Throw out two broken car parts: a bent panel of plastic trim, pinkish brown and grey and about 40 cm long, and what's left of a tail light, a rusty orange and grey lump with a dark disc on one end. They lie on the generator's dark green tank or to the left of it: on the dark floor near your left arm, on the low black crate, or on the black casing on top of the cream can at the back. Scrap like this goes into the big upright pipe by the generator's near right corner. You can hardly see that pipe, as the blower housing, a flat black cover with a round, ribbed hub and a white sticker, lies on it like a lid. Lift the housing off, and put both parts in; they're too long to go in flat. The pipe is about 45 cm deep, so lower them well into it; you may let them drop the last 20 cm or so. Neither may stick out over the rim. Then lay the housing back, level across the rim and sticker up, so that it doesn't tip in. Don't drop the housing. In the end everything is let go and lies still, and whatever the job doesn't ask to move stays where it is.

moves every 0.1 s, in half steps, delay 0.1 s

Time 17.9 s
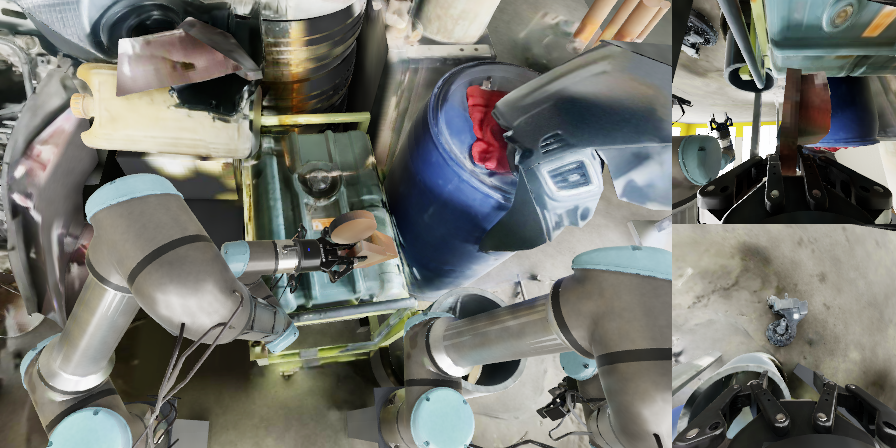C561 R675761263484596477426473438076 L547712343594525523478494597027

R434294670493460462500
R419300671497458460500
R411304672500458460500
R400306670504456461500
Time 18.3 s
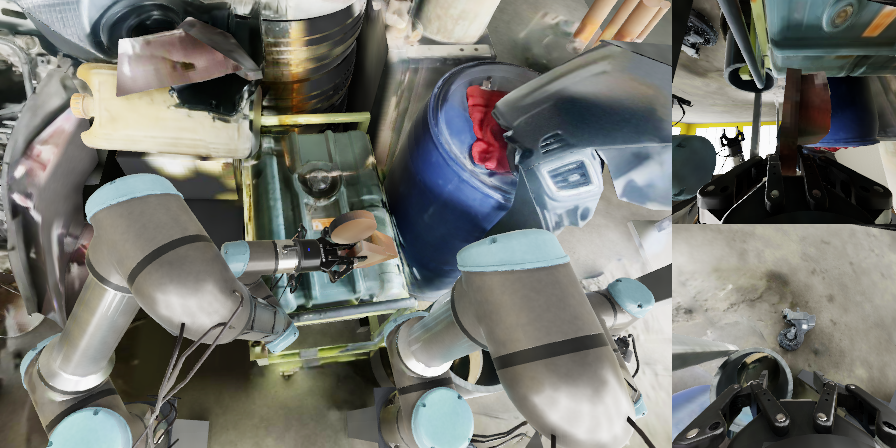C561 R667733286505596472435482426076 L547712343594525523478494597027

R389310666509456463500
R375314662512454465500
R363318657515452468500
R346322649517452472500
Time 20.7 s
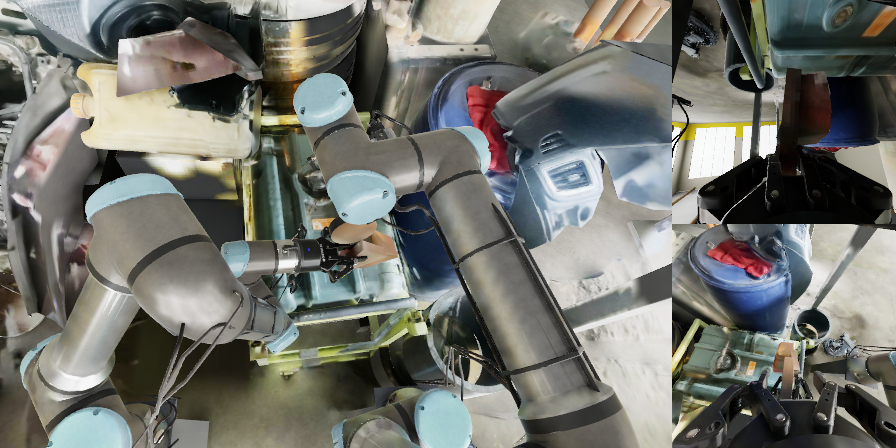C561 R538665348536593508535494406076 L547712343594525523478494597027

R496498499
hold
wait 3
R489502498501506498500
R479508497500510497500
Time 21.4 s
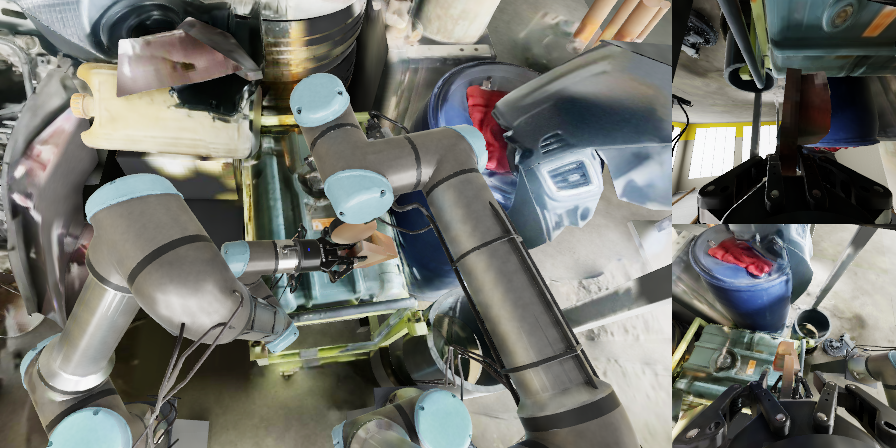C561 R538665348536593508535494407076 L547712343594525523478494597027

R460518494501520496500
R446526492501526493500
R453542493501526493500
R464554493501524493500
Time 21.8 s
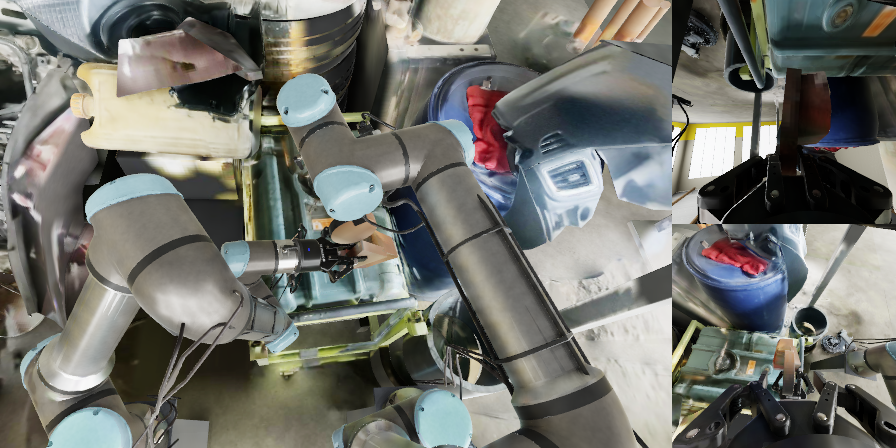C561 R533667347537593505529494404076 L547712343594525523478494597027

R487564497501516496500
R507572498500510497500
R521578500
R528580501
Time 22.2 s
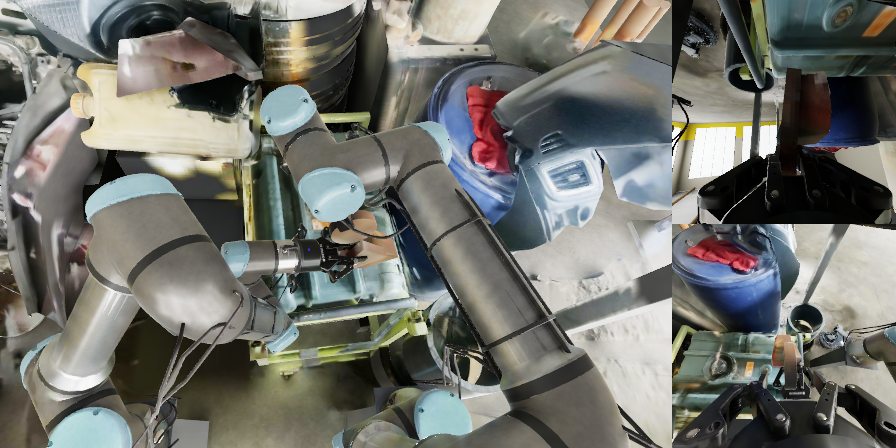C561 R531674347540592503521494402076 L547712343594525523478494597027

R531576501
R531570501
R523550501500500500460
R516532500500500500460
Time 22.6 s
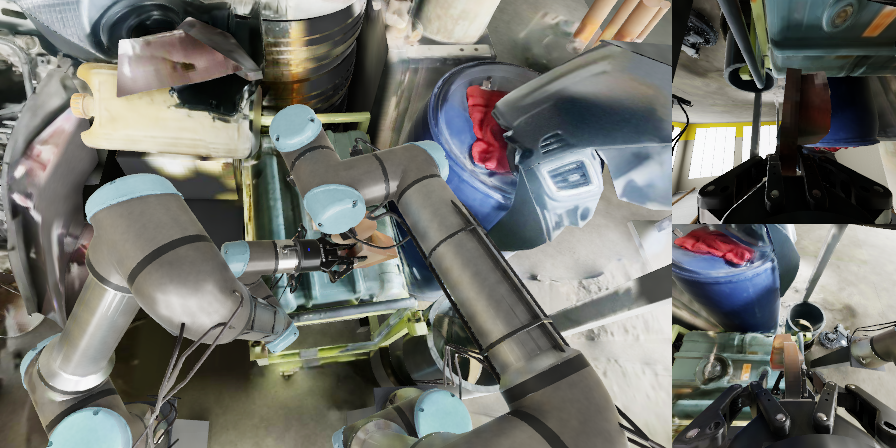C561 R534683347540592502520493402076 L547712343594525523478494597027

R510518501500500500460
R507508501
R504504501500500500460
R503502500500500500460
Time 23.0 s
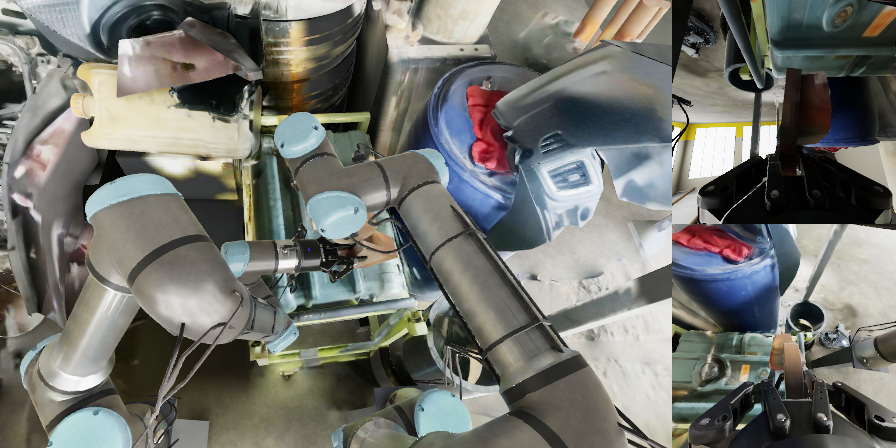C561 R535686347540592502520493402046 L547712343594525523478494597027

R503500500500500500462
R503500500500500500465
R503500500500500500470
R503500500500500500476
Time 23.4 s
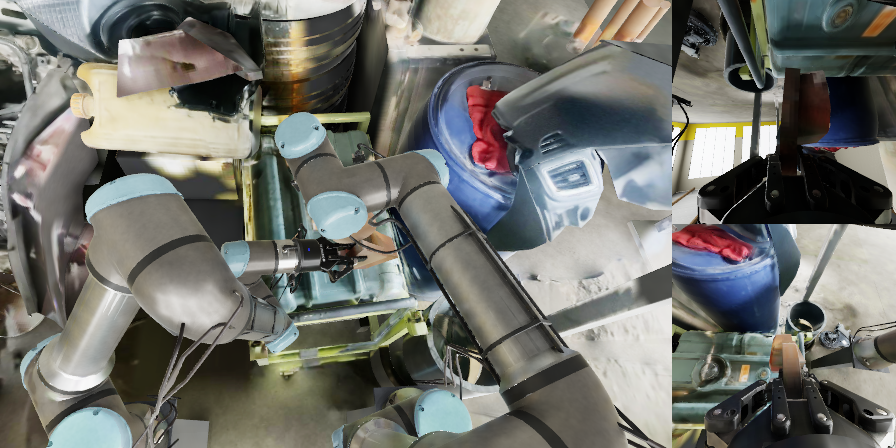C561 R535686347540592502520493402025 L547712343594525523478494597027

R500500500500500500476
R500500500500500500476
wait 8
L500500500500500500540
L500500500500500500540
L500500500500500500540
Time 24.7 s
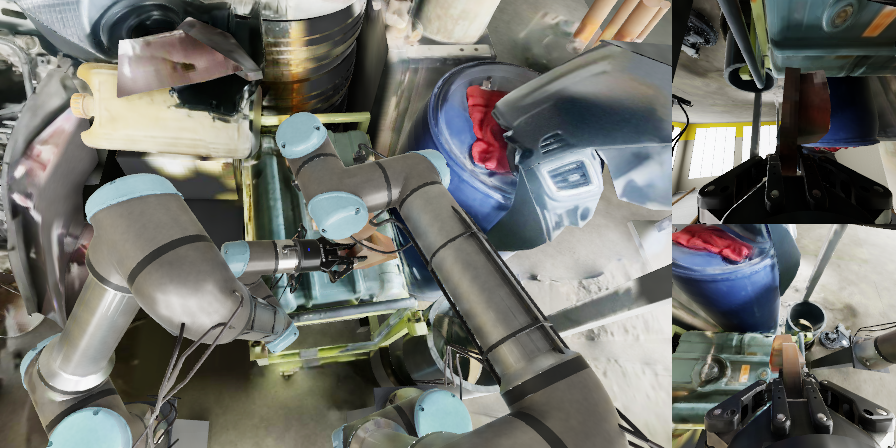C561 R536686347540592502520493402025 L547712343594525523478494597027

L499500502500500500540
L499500502500500500540
L499502502500500500531
L499502502500500500516
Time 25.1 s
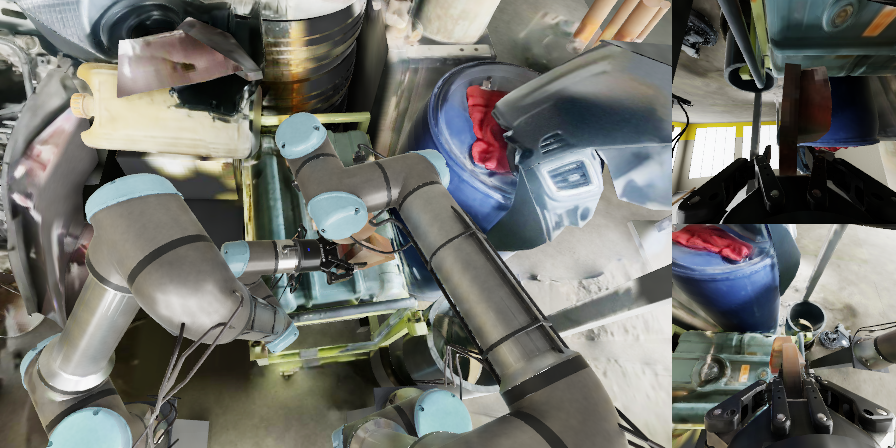C561 R536686347540592502520493402025 L547712343594525523478494597063

L500502500500500500508
L500502500500500500507
hold
hold
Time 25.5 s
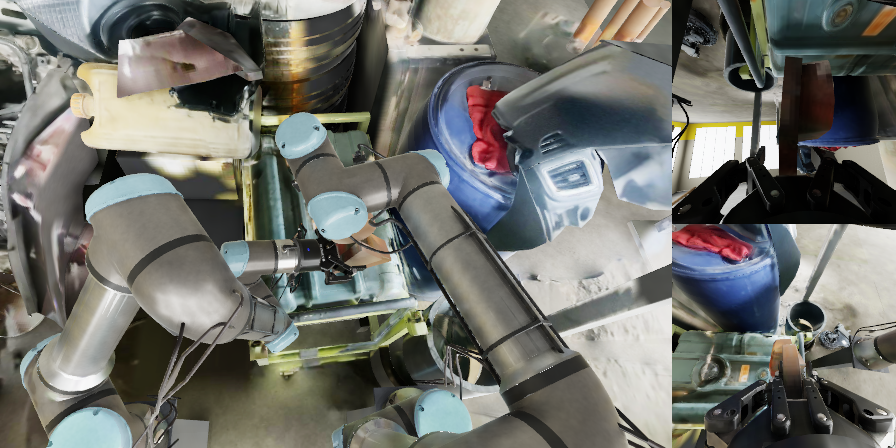C561 R536686347540592502520493402025 L547712343594525523478494597075

hold
hold
hold
hold
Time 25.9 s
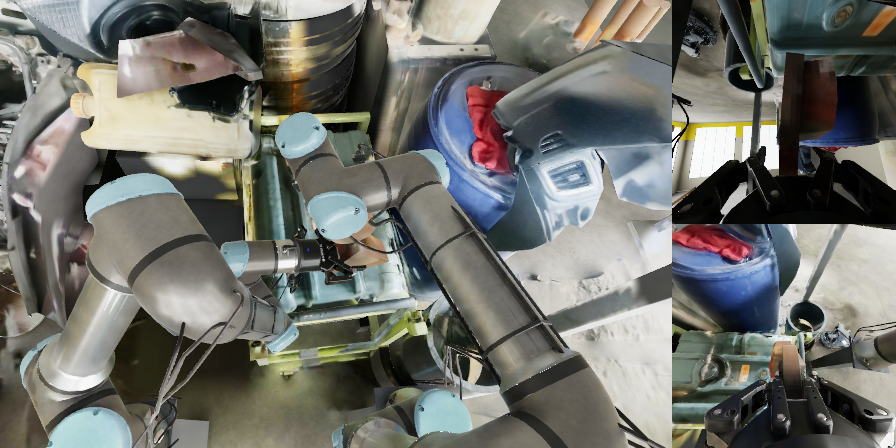C561 R535686347540592502520493402025 L547712343594525523478494597074

hold
hold
L483496496
L465490491
L424480484
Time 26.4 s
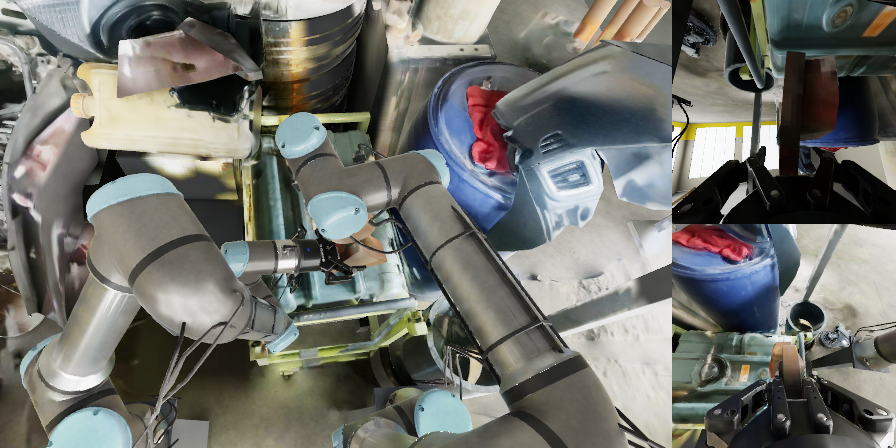C561 R535686347540592502520493402025 L546712343594525523478494597074

L389466478
R516490500502502501490 L350448480500496506500
R533480502503506503490 L323434486499492513500
R572460502506512505490 L304424499497482524500
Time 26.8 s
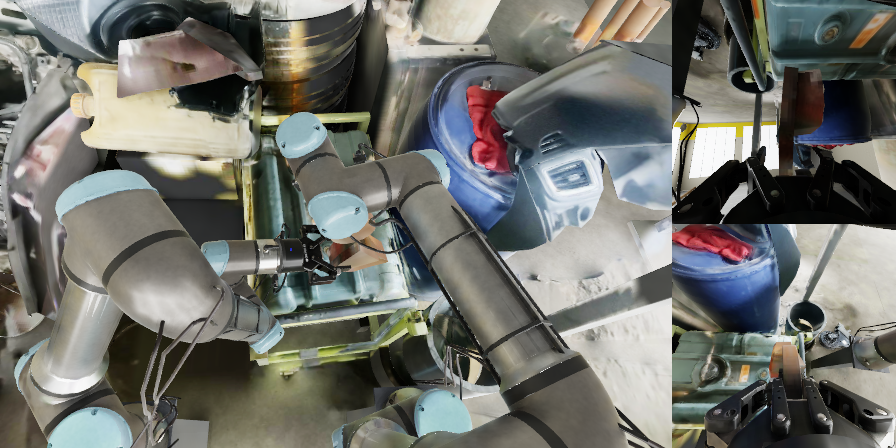C561 R536686347540592502520494402025 L534709341594526523478494597074

R606444500509518508490 L295418510494476532500
R645432492509526511490 L287418519490468536500
R676426484511534512490 L283420523487462539500
R699432470511540512490 L279420528483456538500
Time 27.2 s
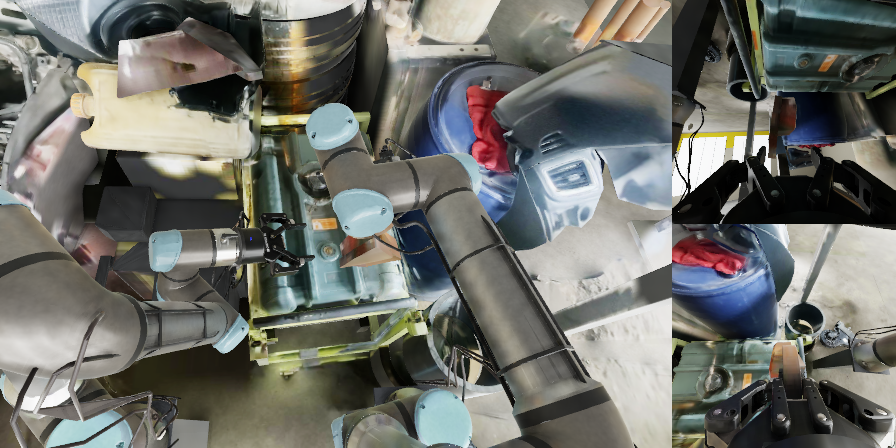C561 R548680348537593503513497401025 L511699343588537531470493595074

R714440459511544512490 L278418532481452537500
R720460443509548514490 L280412533478446534500
R722478434508552515490 L283404533478442531500
R720504421507554517490 L288390533477440530500
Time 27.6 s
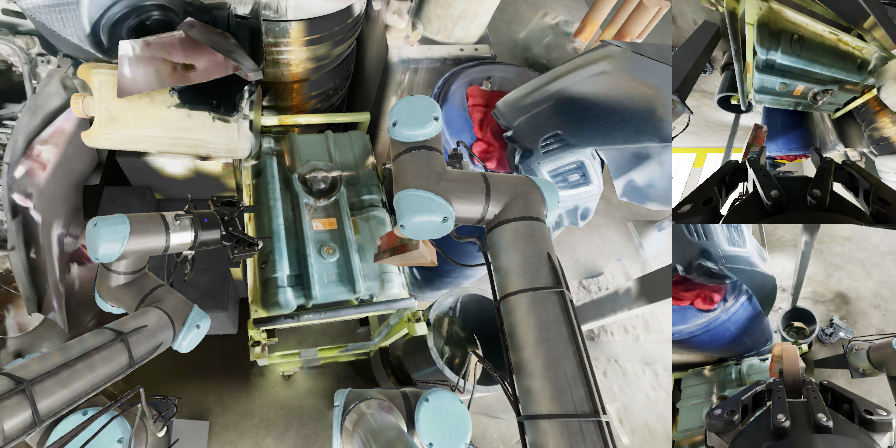C561 R573672344532595500495502400025 L485689348573552543453494588074

R717524416503558518490 L292382528476438527500
R710552412503558521490 L296374521476436527500
R704572410500560524490 L297368514476436527500
R695594410502560528490 L296366502478438528500
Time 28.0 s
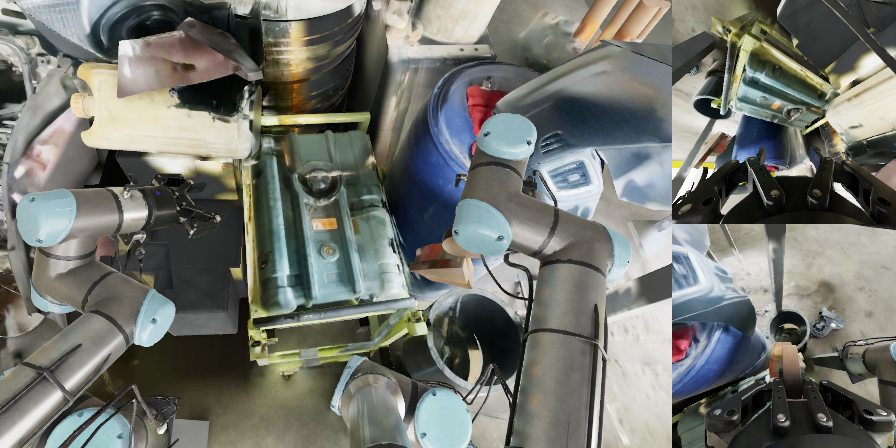C561 R600674335525597495472502404025 L460675352554565554432495573074

R687610411502558531490 L295366494478438531500
R678626414505556534490 L306378485478444534500
R672638416508556536490 L314388479478448537500
R663652419512552537490 L347412478482458532500
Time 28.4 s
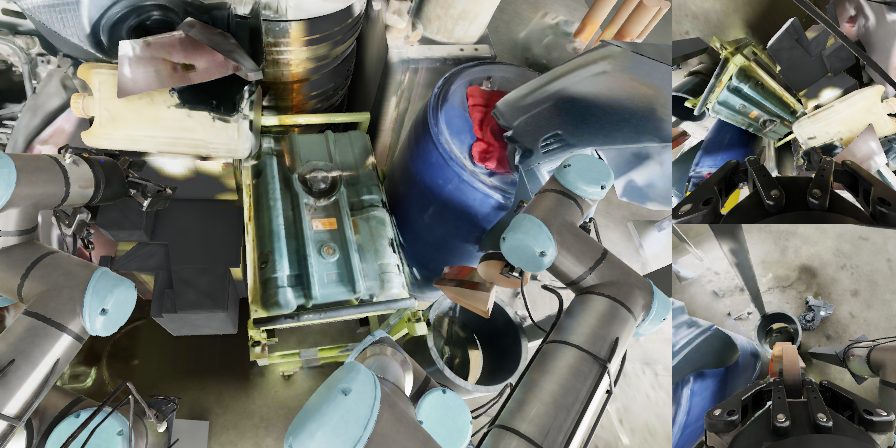C561 R623686324511599491449498414025 L436660353530576558417492555074

R658660423517550539490 L374430477483468528500
R653668429522546538490 L414454483489478519500
R649672433528544538490 L447472488492486512500
R646678442534540535490 L471484493496492507500
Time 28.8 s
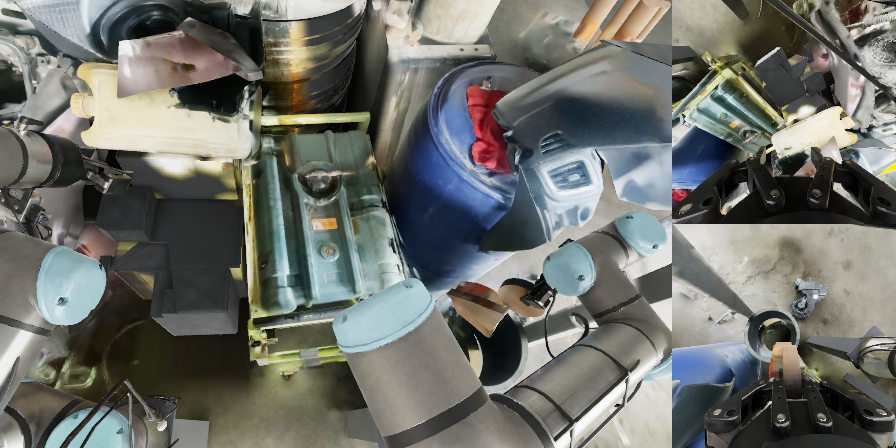C561 R643705315494600497433494426025 L420651350512582555411485543074

R644682451539536531490 L486492495
R635676464540530524490 L494496498
R629668474541524520490 L497498497
R605638486536518513490
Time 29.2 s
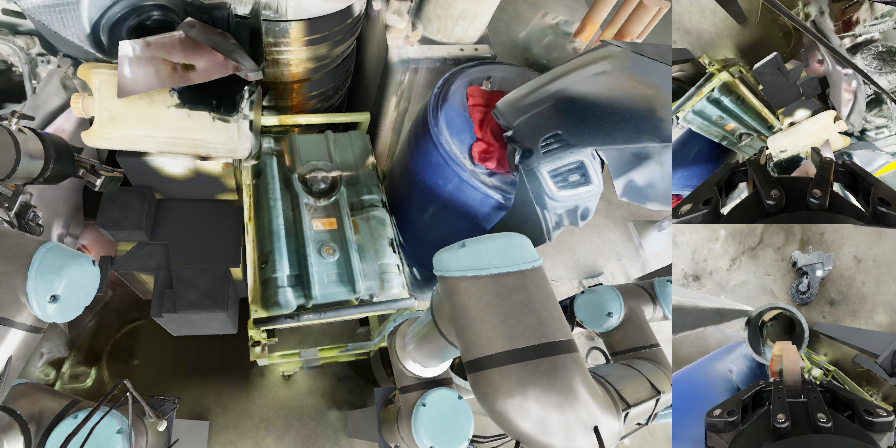C561 R661726309482597513423494437025 L418650350509583555410483541074

R583612493530512508490
R554576499520508504490
R531548501513504503490
R514526502506502502490
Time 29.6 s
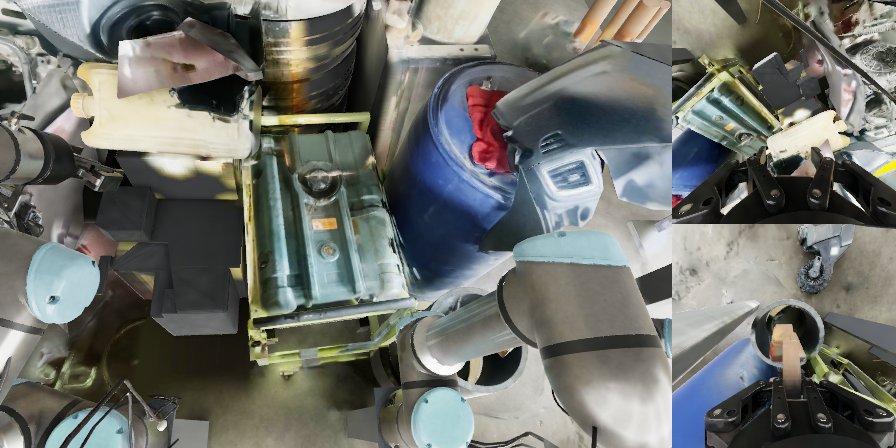C561 R671739308479594526419499441025 L417650350509583555410483540074

R506514502
R502508501
R502504501
hold
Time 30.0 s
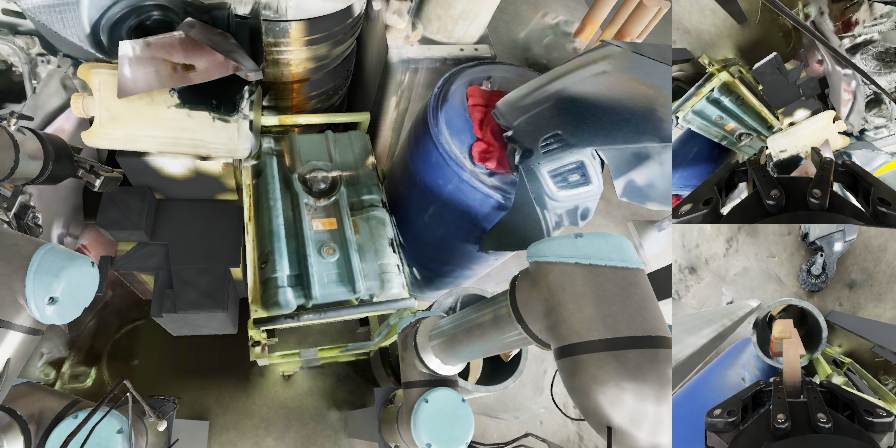C561 R673742308479593529419499441025 L417649349509583555410483540074

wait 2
R489512512
R477524523500500497490
R460542540500500494490
R444558555498498493490
R433570564497498492490
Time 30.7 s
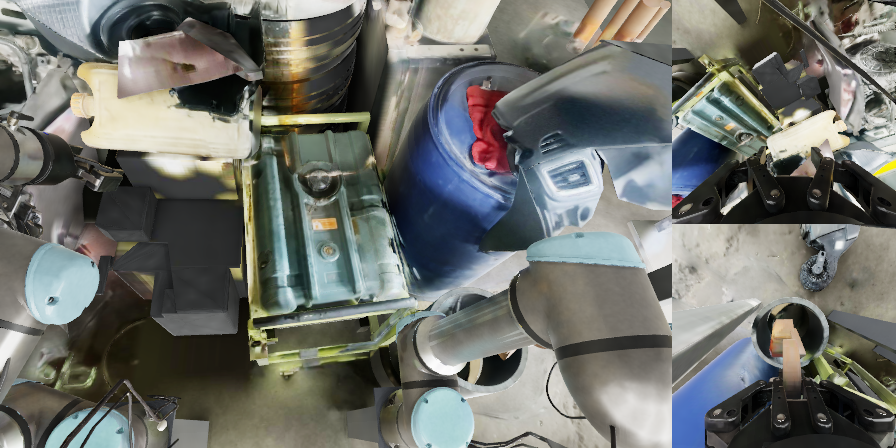C561 R672745310480594528419500441025 L417649349509583555410483540074

R427576572495498490490
R431590564495498490490
R439602555497498492490
R456624538497498495490
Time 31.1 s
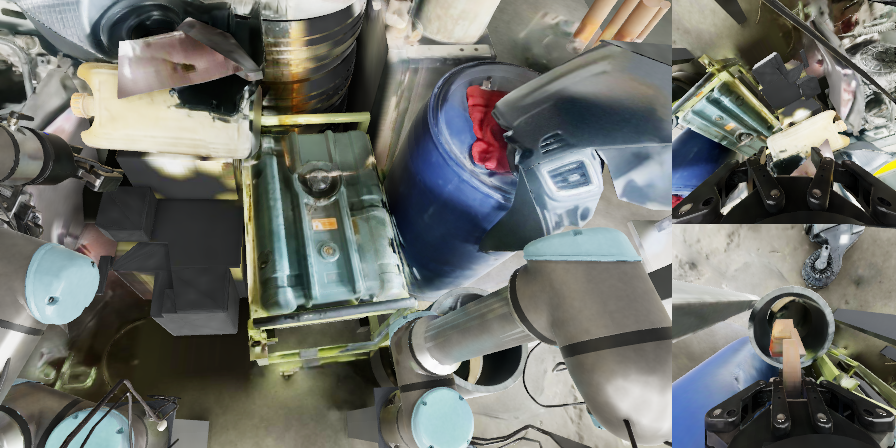C561 R664754318483595527420503441025 L417649349509583555410483540074

R470642525
R481656513
R488666505
R490670502
